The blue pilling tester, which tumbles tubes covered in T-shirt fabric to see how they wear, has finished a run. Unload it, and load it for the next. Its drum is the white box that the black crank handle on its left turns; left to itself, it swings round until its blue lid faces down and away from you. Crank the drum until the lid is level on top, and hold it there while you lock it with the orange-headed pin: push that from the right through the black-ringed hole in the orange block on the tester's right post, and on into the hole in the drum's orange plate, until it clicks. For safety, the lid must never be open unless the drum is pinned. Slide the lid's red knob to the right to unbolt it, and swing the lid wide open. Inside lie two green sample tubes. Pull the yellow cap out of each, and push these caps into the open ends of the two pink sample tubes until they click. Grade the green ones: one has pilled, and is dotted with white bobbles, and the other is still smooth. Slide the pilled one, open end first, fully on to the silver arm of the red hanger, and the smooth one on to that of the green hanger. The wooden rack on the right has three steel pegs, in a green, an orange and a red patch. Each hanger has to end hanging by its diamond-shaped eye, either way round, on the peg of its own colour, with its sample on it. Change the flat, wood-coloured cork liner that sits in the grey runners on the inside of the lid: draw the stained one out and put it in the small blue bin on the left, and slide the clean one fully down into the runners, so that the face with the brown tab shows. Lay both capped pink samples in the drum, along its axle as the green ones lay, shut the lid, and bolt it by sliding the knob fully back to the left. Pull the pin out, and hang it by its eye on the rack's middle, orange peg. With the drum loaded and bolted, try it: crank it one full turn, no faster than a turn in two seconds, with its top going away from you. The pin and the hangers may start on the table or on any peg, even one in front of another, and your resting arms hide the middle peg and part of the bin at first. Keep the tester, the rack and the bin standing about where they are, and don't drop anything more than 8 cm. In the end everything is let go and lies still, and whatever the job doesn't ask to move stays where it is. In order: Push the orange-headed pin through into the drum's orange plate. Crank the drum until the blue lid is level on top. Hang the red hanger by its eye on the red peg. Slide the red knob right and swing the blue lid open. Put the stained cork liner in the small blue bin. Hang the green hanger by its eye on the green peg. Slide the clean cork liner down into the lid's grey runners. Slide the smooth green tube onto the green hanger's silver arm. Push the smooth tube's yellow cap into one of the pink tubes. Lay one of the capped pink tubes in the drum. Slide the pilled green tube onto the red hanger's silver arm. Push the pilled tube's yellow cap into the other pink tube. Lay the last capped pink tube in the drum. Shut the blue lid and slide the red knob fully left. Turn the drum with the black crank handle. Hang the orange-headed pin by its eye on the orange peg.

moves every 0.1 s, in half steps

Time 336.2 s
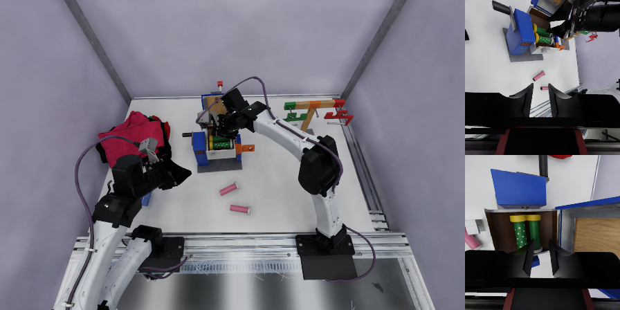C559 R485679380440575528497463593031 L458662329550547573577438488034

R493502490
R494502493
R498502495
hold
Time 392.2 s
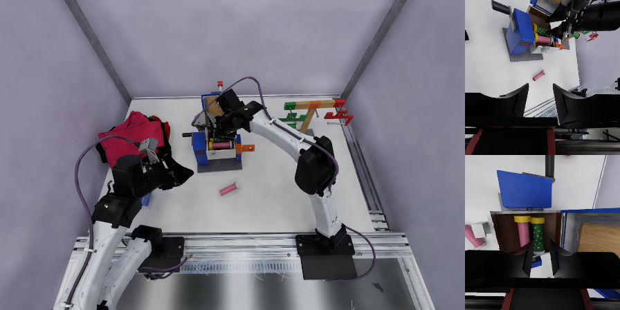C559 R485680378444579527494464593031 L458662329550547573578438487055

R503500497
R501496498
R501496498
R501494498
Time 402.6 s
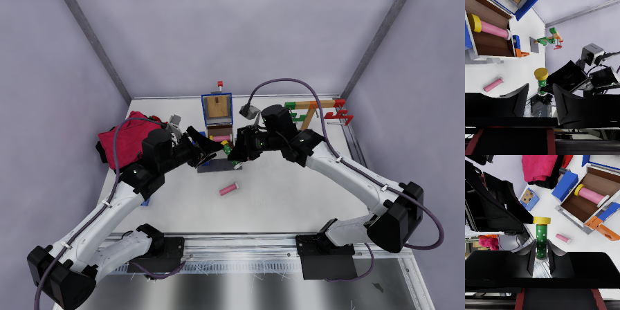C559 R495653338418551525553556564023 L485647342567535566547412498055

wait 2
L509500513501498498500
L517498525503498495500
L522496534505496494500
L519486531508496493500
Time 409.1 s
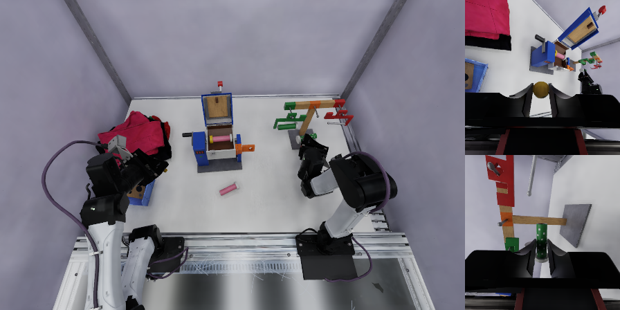C559 R576686384542515589507598481023 L439658334525548584578438512034

R544458582532524517490
R541464559521514512490
R546484525510510507490
R545496512505508504490
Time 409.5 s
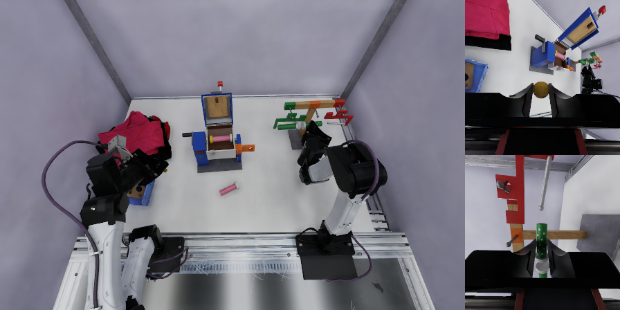C559 R582680395550506586501600492023 L439658334525548584578438512034

R531506504
R518508499
R508504497
R503502497
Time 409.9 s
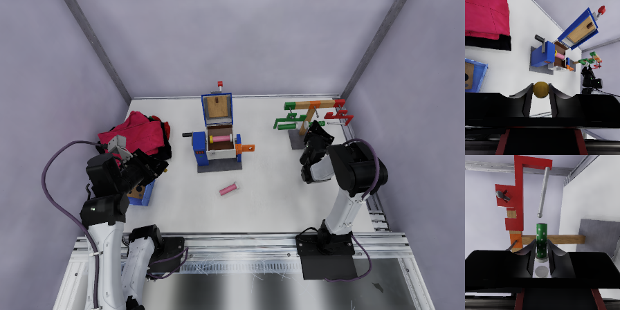C559 R585681395551507586501600492023 L439657334525548584578438512034

R503502497
R506502496
R506502496
R504502495
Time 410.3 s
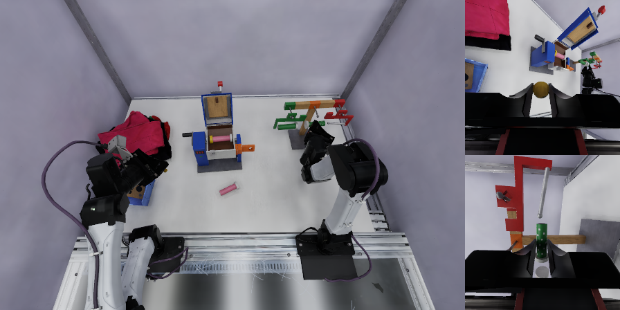C559 R585681395551507586500600492023 L439657334525548584578438512034

R502504496
R500504496
R500504496
R500506496
R502506496
R502506496
R500506496
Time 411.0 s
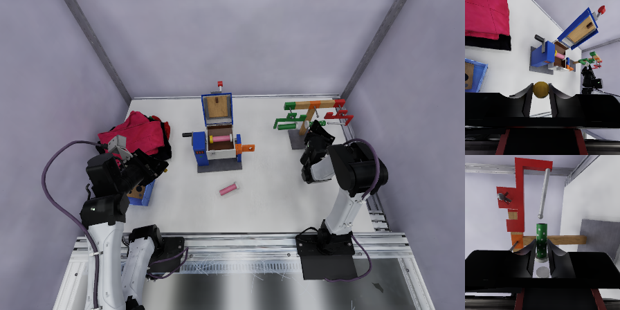C559 R586681395551506586499600493023 L439657334525548584578438512034

R499506497
R501504498
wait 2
R506502501
R513502500498502499490
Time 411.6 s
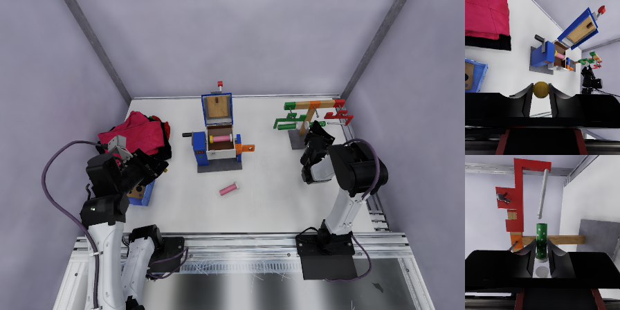C559 R586681395551507586499600492023 L439657333525547584578438512034

R520502500
R522502499498504499490
R521500498
R520500500498504499490
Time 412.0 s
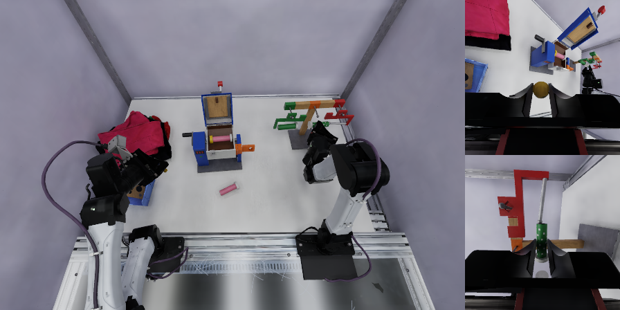C559 R589681395553507584499600492023 L439657334525547584578438512034

R518500499
R520500500500504500490
R515500500
R515500500
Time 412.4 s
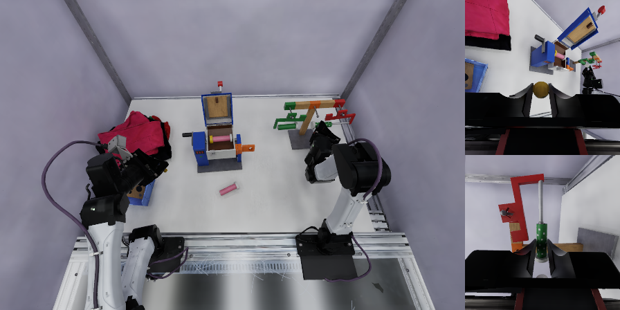C559 R592681394555507583499600492023 L439657334525547584578438512034

R515500500500502500490
R513500500
R509500500
hold
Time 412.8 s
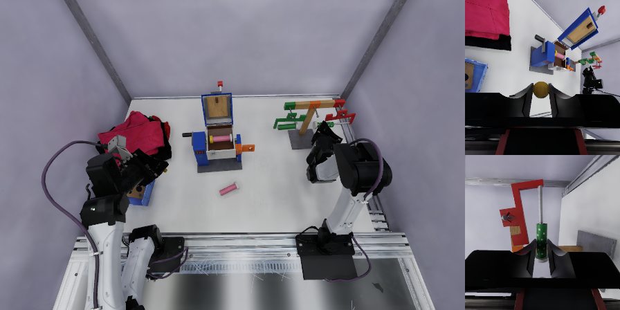C559 R594681394556507583499600492023 L439657334525548584578438512034

hold
hold
R511500501
R521500503
R530500501
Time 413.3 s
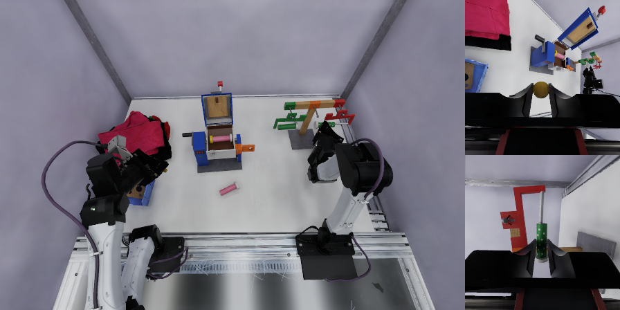C559 R596681394556507583499600492023 L439657334525548584578438512034

R535500501500502500490
R533500500
R531500499
R529500500500500500490
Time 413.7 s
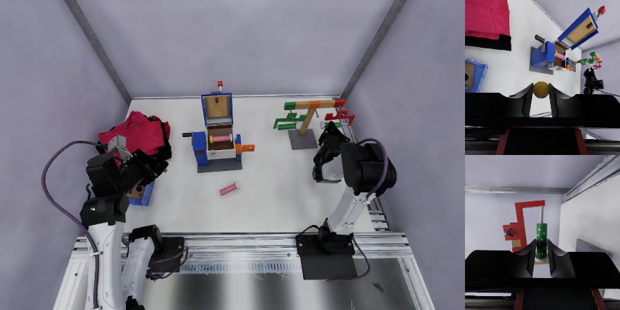C559 R602681394558507581498600492023 L439657334525547584578438512034

R527500499
R520500500
R515500500500500500490
R513500500
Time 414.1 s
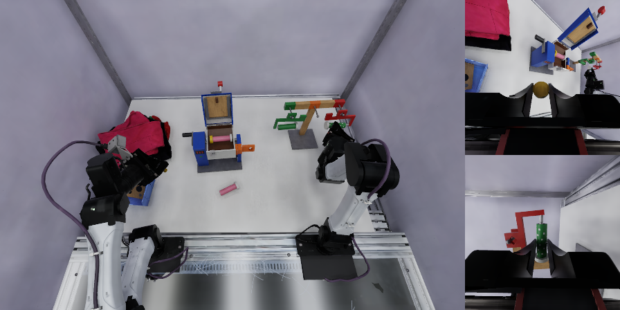C559 R606681394558507581498600492023 L439657334525547585578438512034

R513500500500502500490
R516500499
R516500499
R511500501
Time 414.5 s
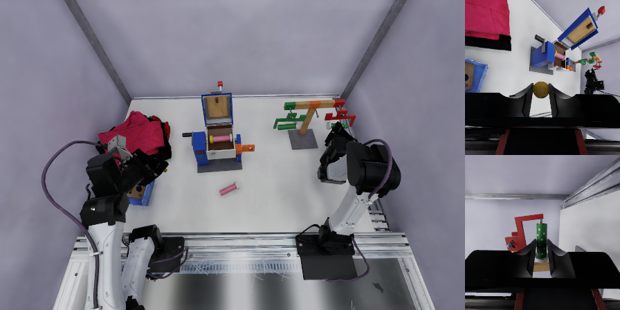C559 R609681393559507581498600493023 L439657334525547585578438512034

R504500500
hold
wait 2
R503500499498502499515
R503500499498502499515
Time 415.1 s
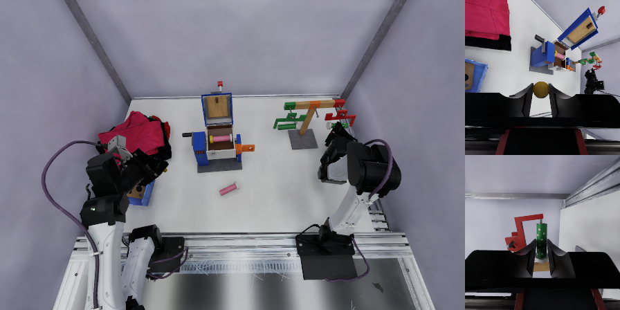C559 R609681393558507581498600493029 L439657334525547585578438512034

R503500499500502500514
hold
hold
hold
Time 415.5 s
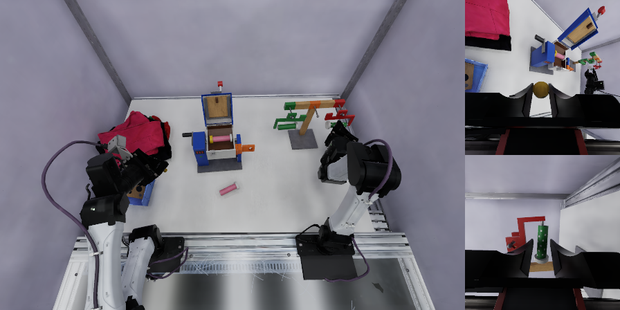C559 R609681393558507581498600493037 L439657334525547585578438512034

hold
R501496489
R501494478
R501494454500500500509
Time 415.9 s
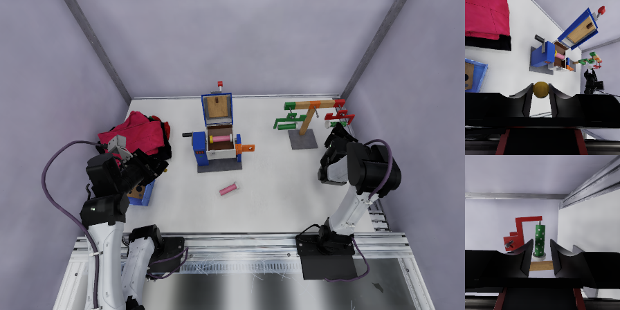C559 R609684391558510581497599490038 L439657334525547585578438512034

R504486440503498499509
R494476431501492494507
R483470437497486488500
R439506441462460467500
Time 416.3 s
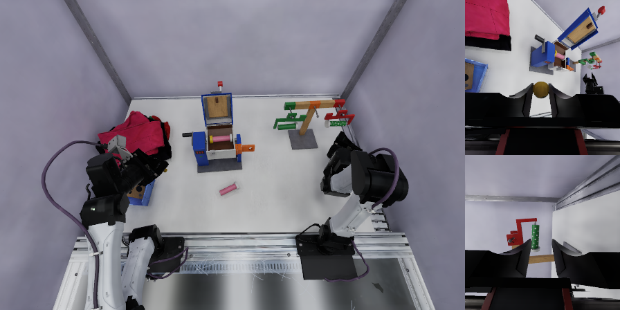C559 R609685380558513581499599485045 L439657334525547585578438512034

R403546442426438450500
R382552445415424436500
R371552445415418432500
R365552444421414428500
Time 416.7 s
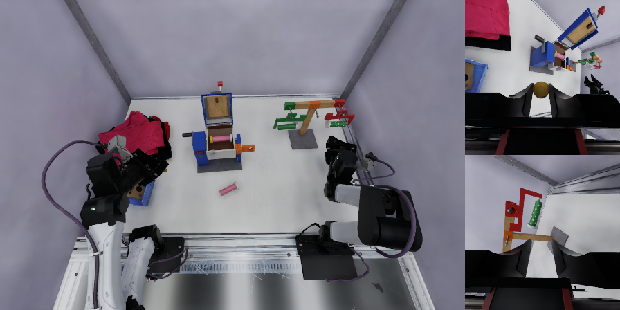C559 R595683373538523590533587464045 L439657334525547585578438512034

R367558441425412428500
R370550442433410425500
R374530448444408426500
R377514452455406426500
